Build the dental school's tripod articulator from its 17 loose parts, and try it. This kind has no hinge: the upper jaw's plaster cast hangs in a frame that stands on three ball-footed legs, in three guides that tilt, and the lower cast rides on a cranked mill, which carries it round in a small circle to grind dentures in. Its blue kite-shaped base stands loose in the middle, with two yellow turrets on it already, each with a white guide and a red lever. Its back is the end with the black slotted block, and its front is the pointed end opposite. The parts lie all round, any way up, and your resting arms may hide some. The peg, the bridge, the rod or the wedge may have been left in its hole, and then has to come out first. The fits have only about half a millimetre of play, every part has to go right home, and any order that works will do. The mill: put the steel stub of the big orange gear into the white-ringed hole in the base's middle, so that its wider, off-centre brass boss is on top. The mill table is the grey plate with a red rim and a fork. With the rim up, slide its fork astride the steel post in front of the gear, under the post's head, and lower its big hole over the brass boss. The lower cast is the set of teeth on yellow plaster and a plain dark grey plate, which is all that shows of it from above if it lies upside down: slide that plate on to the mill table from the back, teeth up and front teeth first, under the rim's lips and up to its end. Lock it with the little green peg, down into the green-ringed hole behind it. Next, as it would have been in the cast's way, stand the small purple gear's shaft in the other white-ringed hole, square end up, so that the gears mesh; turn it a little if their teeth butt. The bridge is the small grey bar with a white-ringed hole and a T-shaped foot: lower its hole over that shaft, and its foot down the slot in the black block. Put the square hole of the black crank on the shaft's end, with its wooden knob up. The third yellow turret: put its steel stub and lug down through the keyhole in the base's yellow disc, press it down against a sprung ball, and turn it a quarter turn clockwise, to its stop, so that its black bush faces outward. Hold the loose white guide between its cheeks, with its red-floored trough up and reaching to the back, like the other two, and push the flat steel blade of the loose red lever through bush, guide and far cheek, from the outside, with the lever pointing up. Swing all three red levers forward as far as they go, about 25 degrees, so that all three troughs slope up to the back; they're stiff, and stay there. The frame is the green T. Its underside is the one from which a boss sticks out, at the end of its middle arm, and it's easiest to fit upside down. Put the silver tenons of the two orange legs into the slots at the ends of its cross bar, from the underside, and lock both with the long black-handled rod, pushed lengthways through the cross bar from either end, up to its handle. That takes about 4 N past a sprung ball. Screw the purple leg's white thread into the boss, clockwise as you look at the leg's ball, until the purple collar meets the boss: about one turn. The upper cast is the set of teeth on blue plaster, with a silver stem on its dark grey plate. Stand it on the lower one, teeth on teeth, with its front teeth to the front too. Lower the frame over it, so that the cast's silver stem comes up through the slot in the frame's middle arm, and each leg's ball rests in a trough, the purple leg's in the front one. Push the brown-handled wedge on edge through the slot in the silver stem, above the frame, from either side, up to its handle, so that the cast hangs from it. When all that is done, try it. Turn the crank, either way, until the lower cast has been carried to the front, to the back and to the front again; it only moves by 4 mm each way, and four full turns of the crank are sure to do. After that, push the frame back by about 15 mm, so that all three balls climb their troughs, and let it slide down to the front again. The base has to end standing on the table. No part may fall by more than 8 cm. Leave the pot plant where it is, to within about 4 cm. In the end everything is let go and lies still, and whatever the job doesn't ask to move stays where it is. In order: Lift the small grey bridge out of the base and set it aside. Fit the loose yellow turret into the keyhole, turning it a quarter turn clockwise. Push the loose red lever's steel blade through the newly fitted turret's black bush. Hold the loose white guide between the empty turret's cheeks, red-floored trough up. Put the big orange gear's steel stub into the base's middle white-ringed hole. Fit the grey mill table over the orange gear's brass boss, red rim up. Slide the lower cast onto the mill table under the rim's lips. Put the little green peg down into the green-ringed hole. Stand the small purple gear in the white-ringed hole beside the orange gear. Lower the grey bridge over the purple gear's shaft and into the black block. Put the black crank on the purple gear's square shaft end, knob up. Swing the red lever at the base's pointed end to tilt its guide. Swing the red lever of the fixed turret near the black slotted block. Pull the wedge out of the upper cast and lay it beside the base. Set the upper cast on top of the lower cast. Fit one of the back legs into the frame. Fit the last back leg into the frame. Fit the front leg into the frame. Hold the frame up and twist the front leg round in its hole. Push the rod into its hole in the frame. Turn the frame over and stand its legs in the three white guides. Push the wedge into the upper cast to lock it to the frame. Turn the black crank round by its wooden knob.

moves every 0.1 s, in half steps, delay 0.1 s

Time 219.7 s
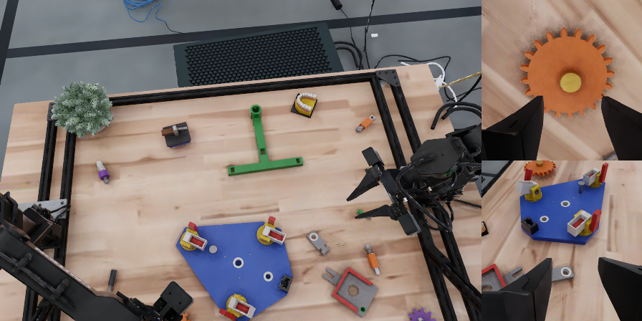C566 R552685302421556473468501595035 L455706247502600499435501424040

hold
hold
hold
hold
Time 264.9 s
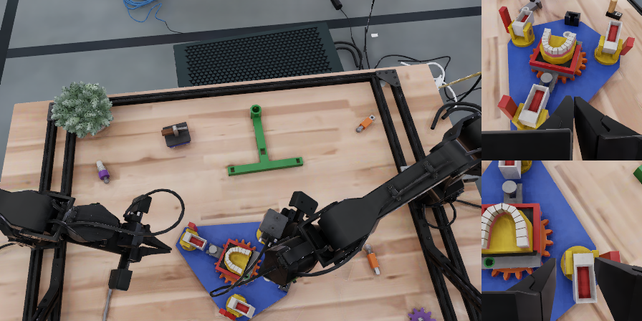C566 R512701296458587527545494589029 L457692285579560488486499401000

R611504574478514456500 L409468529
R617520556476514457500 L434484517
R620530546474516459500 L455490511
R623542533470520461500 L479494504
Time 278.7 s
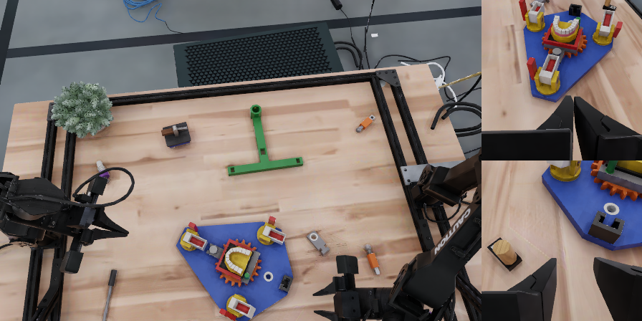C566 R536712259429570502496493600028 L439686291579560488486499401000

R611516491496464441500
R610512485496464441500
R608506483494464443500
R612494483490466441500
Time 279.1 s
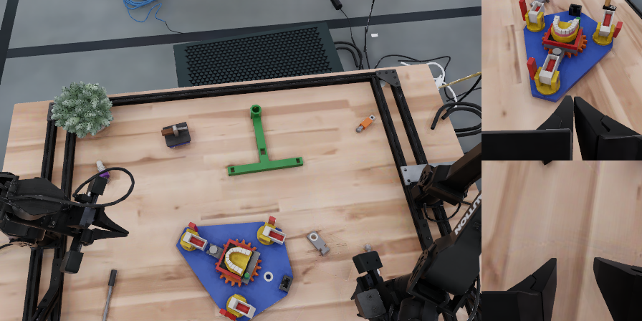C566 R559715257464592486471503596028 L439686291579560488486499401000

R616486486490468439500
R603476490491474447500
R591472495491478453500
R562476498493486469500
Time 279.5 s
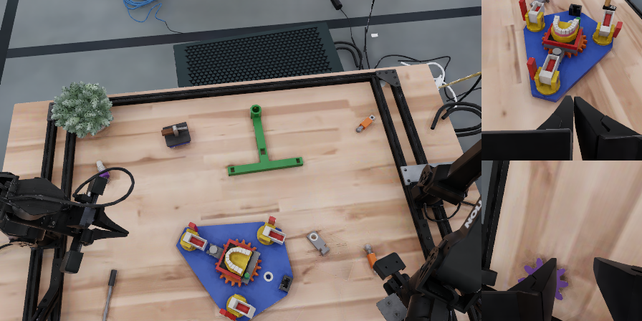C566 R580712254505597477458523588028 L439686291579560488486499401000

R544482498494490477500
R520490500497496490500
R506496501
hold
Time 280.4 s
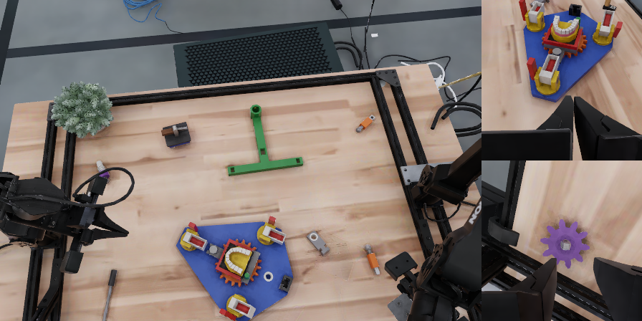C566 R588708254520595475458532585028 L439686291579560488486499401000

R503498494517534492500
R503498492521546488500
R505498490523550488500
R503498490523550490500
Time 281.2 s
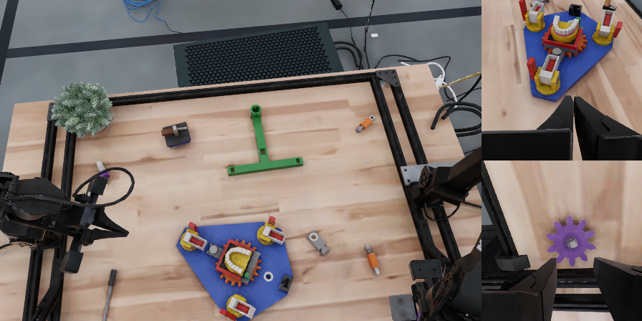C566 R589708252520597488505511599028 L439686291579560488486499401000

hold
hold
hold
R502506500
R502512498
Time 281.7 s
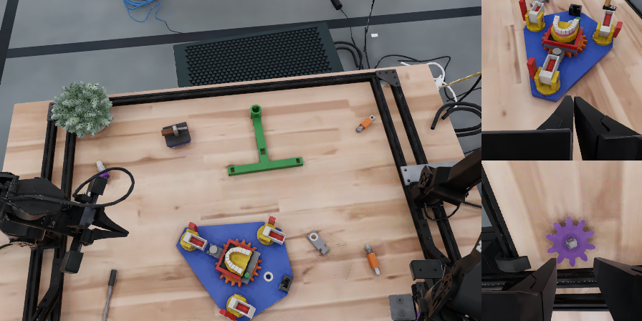C566 R589708252520597488506511599028 L439686291579560488486499401000

R504520498
R504522496
R504522496502500500500
R504516498
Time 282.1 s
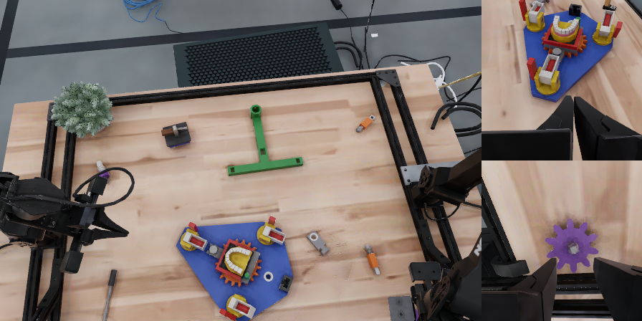C566 R590712251521597488506511599028 L439686291579560488486499401000

R504514500
R504514498
R504516498
R502514498
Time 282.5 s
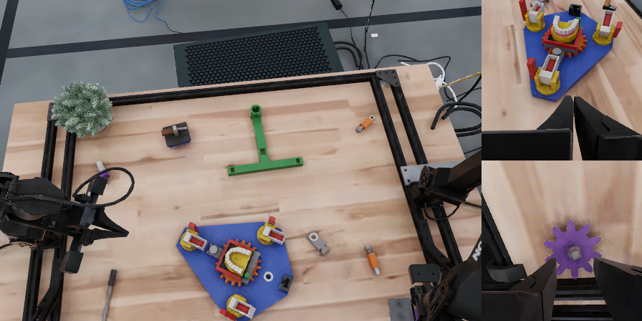C566 R590715251521597489506510599028 L439686291579560488486499401000

R502512498502500498500
R502510500
R502508498
R502508500
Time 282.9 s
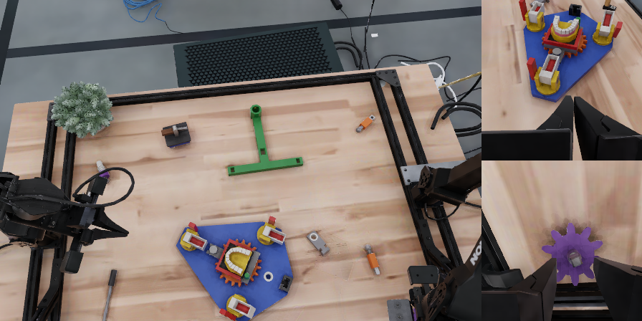C566 R591717251521597490506509599028 L439686291579560488486499401000

R502508498
R502508500
R502510500
R502510498
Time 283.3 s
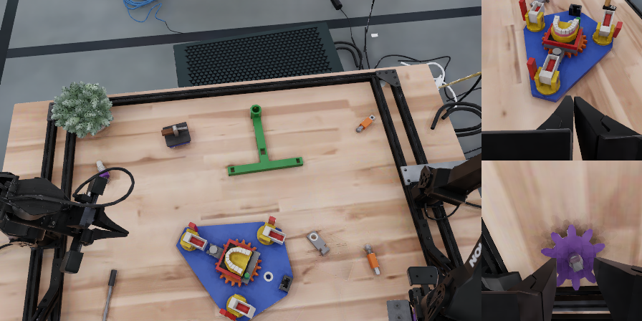C566 R591719250521597490506509599028 L439686291579560488486499401000

R502510498
R502508498
R502510500
R502510500
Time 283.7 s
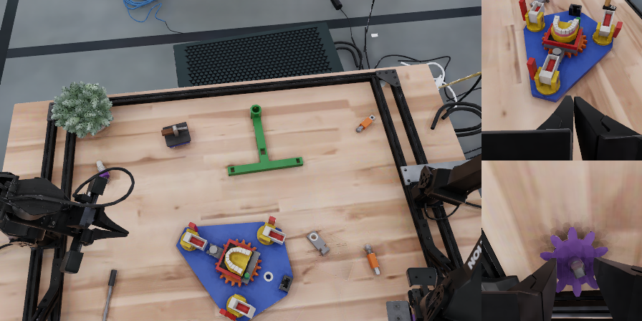C566 R591720250521597490506509599028 L439686291579560488486499401000

R502508500
R500502500500500500477
R502502502500500500477
R500500500500500500486
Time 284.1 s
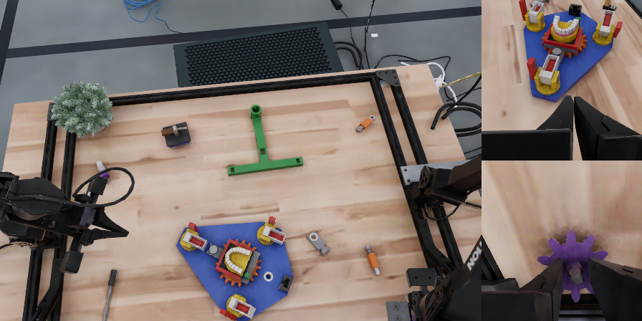C566 R592721250521597490506509599015 L439686291579560488486499401000

hold
hold
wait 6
R500492500
R502484500
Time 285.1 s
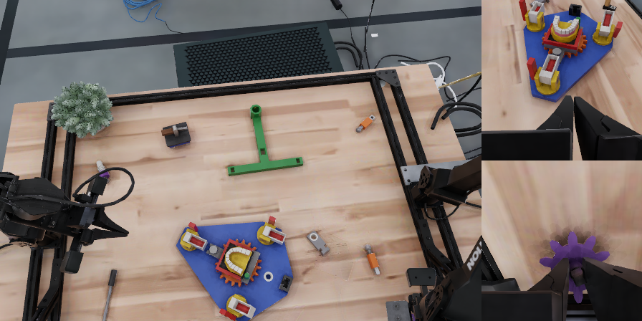C566 R592721250521597490506509599011 L439686291579560488486499401000

R498468498
R494456497
R472450495499506506490
R452450493501510508490
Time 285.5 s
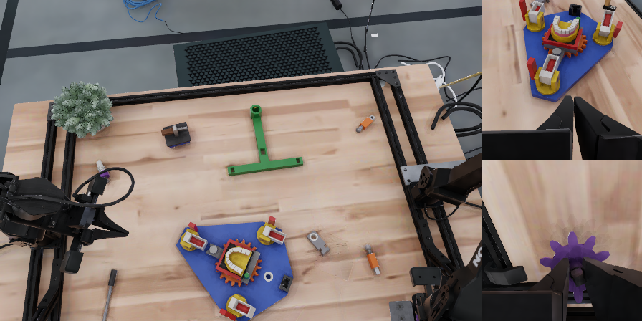C566 R591715250521597490507509599011 L439686291579560488486499401000

R417460490503514514490
R394470493504518519490
R373480501506522521490
R366484509506522523490
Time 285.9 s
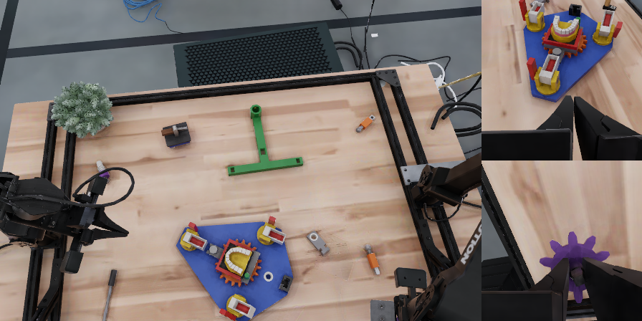C566 R573708248510599490517508598011 L439686291579560488486499401000

R365486523508524521490
R366484531510524521490
R369484541512522519490
R370484549512522519490
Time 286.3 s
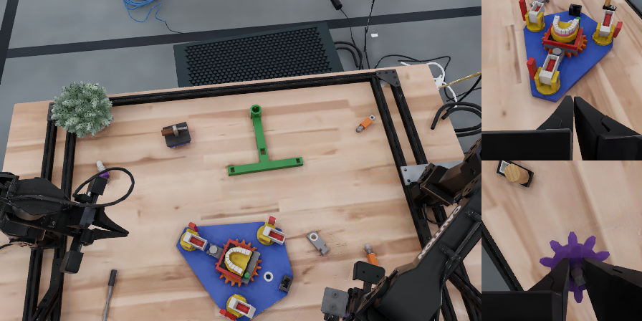C566 R546705253494600496532505595011 L439686291579560488486499401000

R377484560514522518490
R380484570514524518490
R396500570513520515490
R411514565513518513490
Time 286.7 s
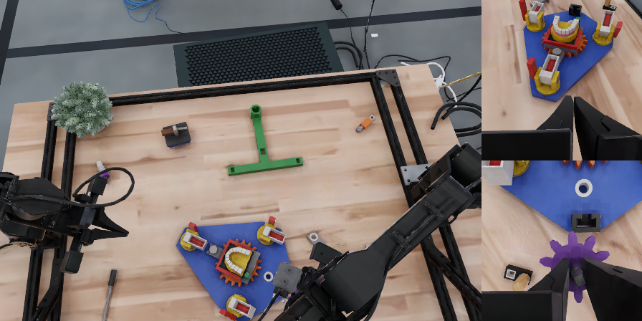C566 R522703265482598507545501589011 L439686291579560488486499401000

R437534548509514509490
R456542534505510507490
R480544518
R493538507
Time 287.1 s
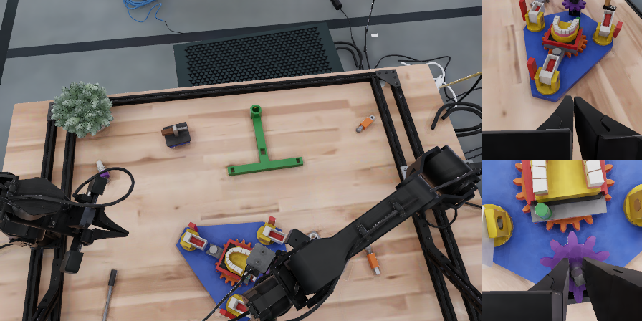C566 R510710274478596514553500585011 L439686291579560488486499401000

R500522502
R500506500
hold
hold
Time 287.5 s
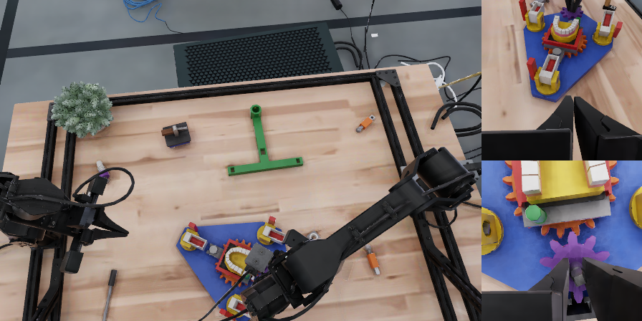C566 R510714275478596515553499585011 L439686291579560488486499401000

R498500500
R498502500
R498506500
R498508500
R498510500
R498508500
R498510500
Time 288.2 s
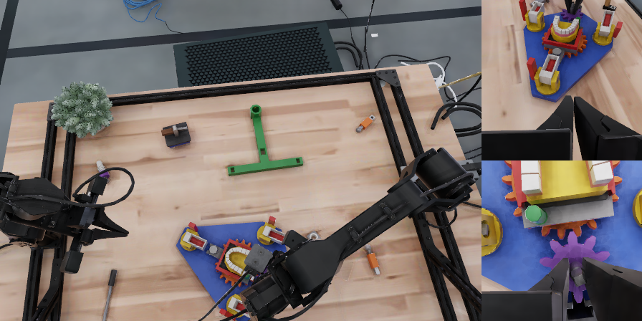C566 R509715275478596515553500585011 L439686291579560488486499401000

R498510500
R500510500
R500510500
R500510500
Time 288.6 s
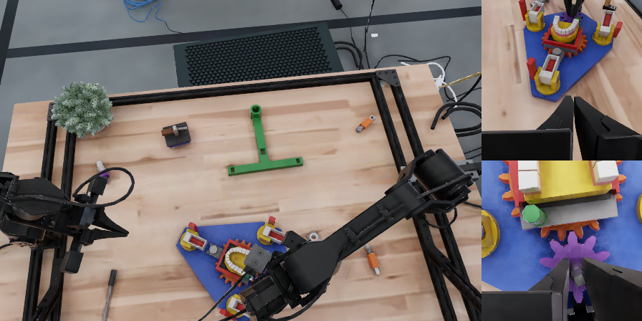C566 R509717275478596515553500585011 L439686291579560488486499401000

R500510498
R500508500
R500508500
R500510500
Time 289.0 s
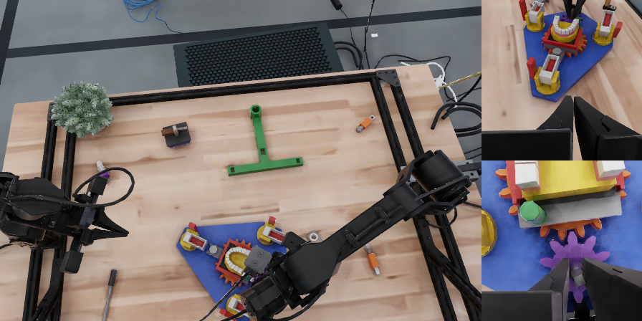C566 R509719275478596514553500585011 L439686291579560488486499401000

R500508500
R500506500
R500504500
R500504500
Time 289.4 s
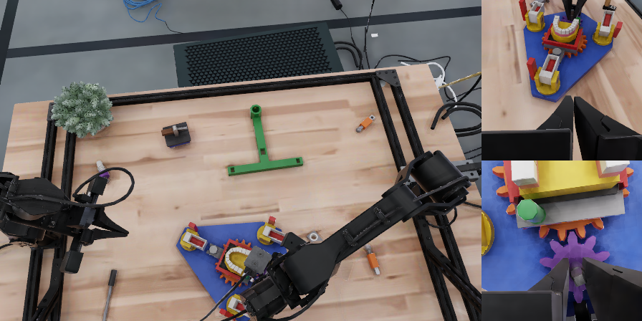C566 R509720275478596514553500585011 L439686291579560488486499401000

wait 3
R500502500500500502514
R500502500500500502510
R500502500500500500508
hold
hold
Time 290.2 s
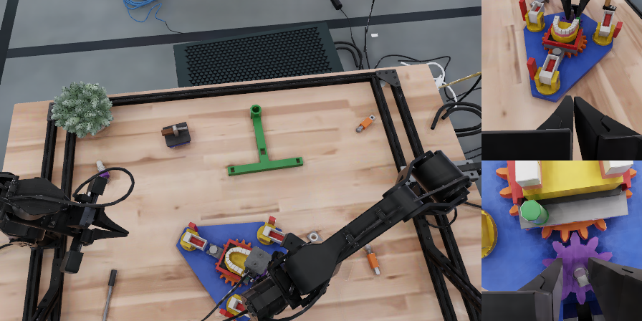C566 R509720275476596514553501585019 L439686291579560488486499401000

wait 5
R502494500
R504488498
R506474497
R507462495
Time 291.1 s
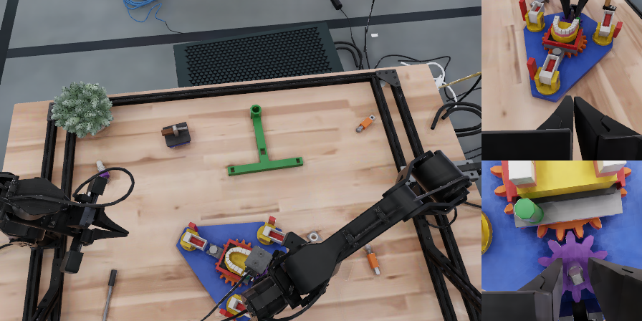C566 R510719275478596515553499585019 L439686291579560488486499401000

R518456506494504497522
R530458519491510491522
R548470539486518482514
R561484552482524478500
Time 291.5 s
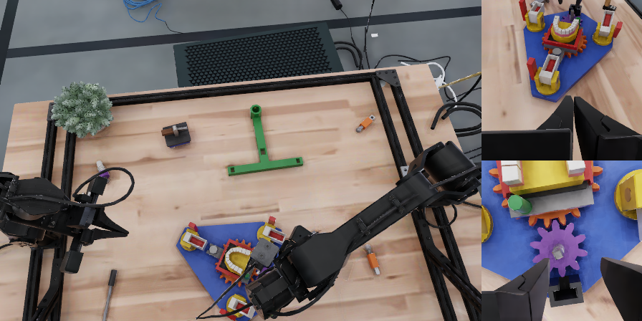C566 R515711277483598512557500582040 L439686291579560488486499401000

R580498562475532473500
R590504565471536471500
R583504553473534473500
R571500537476530477500
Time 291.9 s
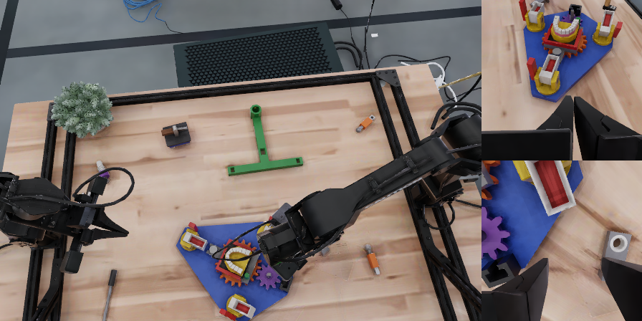C566 R531711290503600497574500568041 L439686291579560488486499401000

R550498521483520484500
R533498513489514491500
R514498503494506497500
hold
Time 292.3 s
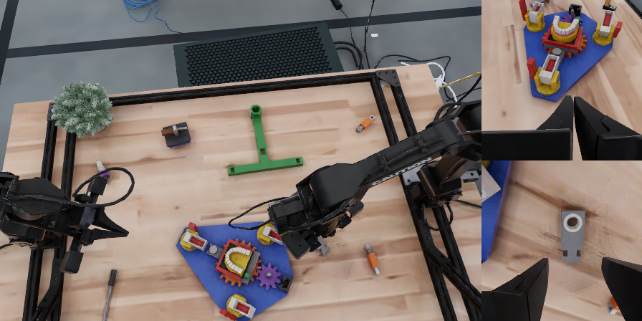C566 R540711294512598486582498557041 L439686291579560488486499401000

hold
R498496500
R498496500
hold
hold
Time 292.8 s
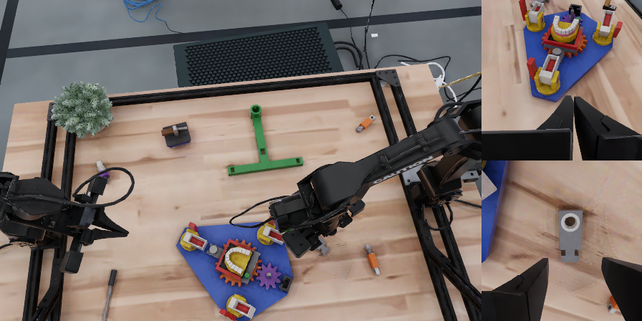C566 R540711294512598486582499557041 L439686291579560488486499401000

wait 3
R500506500
R502512498
R502520496
R502524496
R502522496
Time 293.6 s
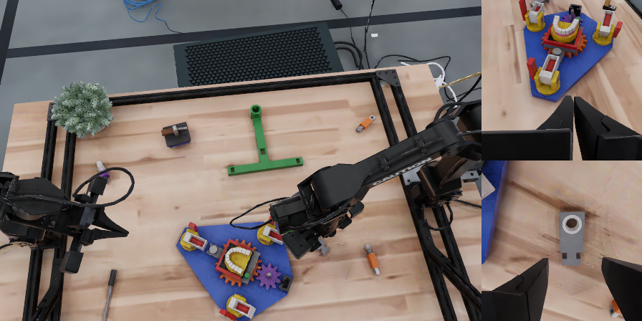C566 R540713294511598485582499557041 L439686291579560488486499401000

R500514498
R502514498
R502516498
R502516498
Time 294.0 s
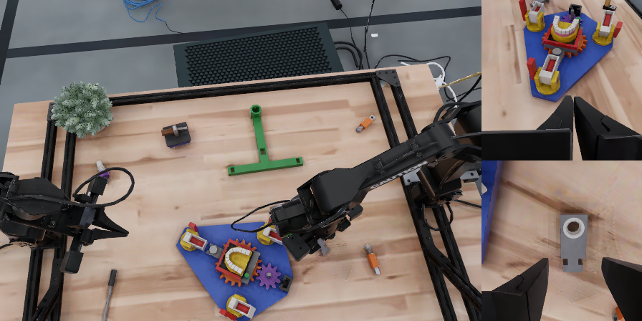C566 R540716294511598485582499557041 L439686291579560488486499401000

R500514498
R502514498
R502512498
R502512498
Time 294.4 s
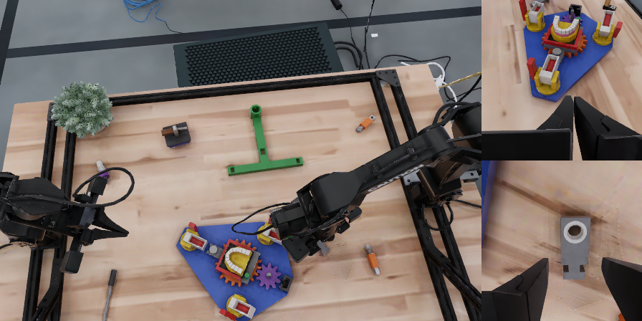C566 R541719293511598485582499557041 L439686291579560488486499401000

R502510500
R502510500
R502510498
R502510498
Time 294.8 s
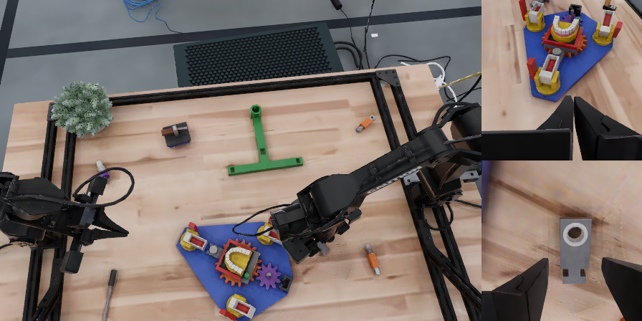C566 R541721293511598485582499557041 L439686291579560488486499401000

R500510498
R502510498
R504512500
R502510500
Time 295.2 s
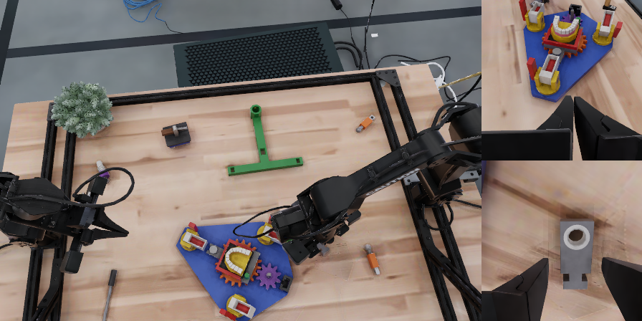C566 R541722293511598486582499557041 L439686291579560488486499401000

R502512498
R500508498
R502504498502500500473
R500500500502502500473
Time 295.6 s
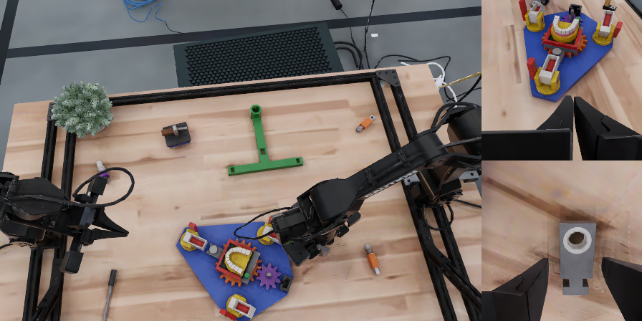C566 R541724292511598486582499557036 L439686291579560488486499401000

R500502500500500500482
R500502500500500500491
R502500500500500500491
R502500502500500498491
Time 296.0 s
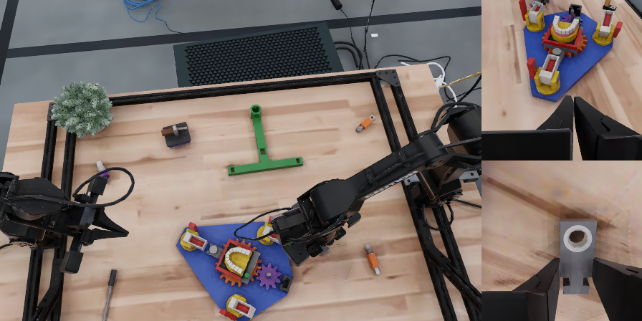C566 R541724292511598486583499556024 L439686291579560488486499401000

hold
hold
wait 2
R500492498
R500486500
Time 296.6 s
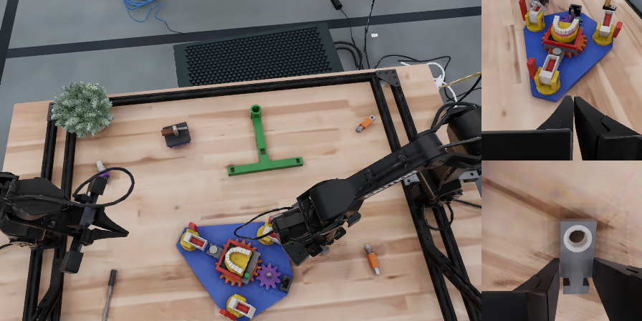C566 R541724292512598486583498556024 L439686291579560488486499401000

R490470495502496502490
R483456492502492504490
R460442478503482506490
R443436470507472509490
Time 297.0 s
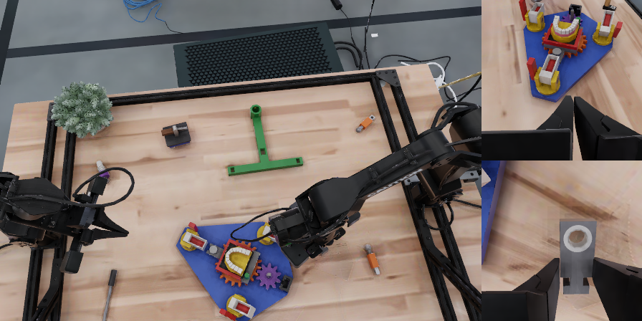C566 R539717291511599487580499559024 L439686291579560488486499401000

R422446452511458513490
R413462441513452513490
R420482438511452513490
R432498441511458511490
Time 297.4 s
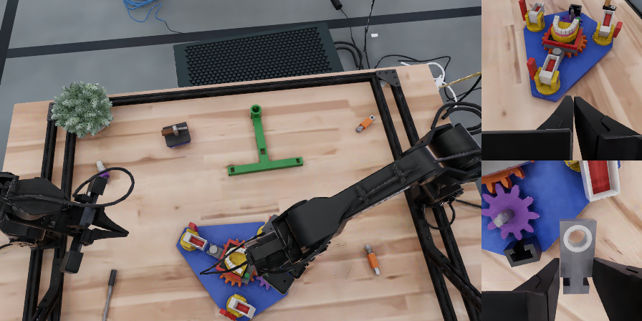C566 R524709280505600496560500580024 L439686291579560488486499401000

R452508457509470509490
R469510471506478505490
R485506488502490502490
R494500495
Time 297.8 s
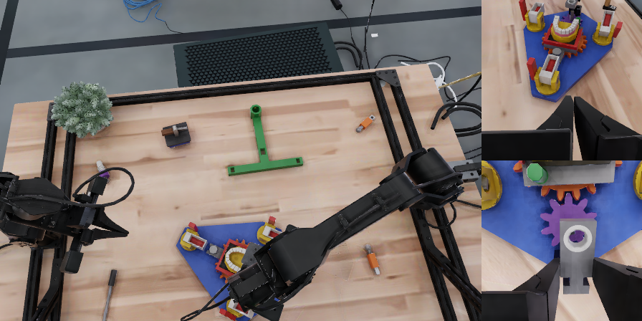C566 R515710272501600501543499590024 L439686291579560488486499401000

hold
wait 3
R500500498
R500504500
R502508500
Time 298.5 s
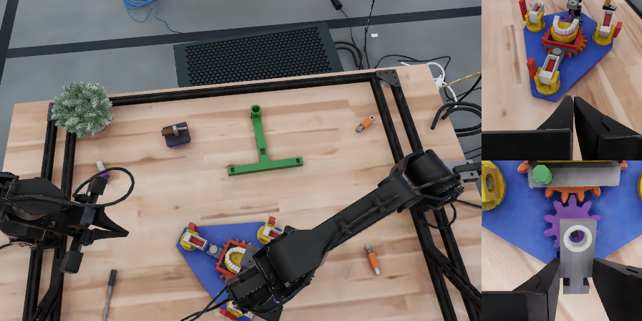C566 R515710272500600501542499591024 L439686291579560488486499401000

R502510498
R502510498
R500510500
R502512500
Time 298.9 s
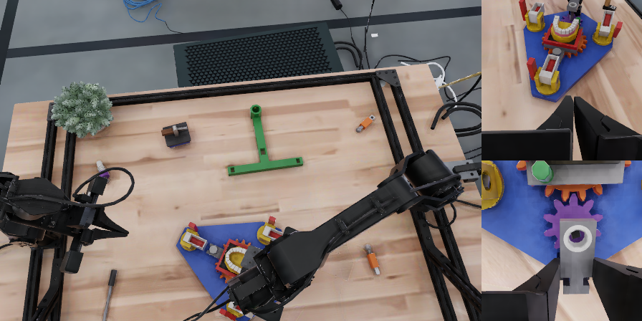C566 R515712272500600501542499591024 L439686291579560488486499401000

R502512498
R502512500
R502508500
R500506500
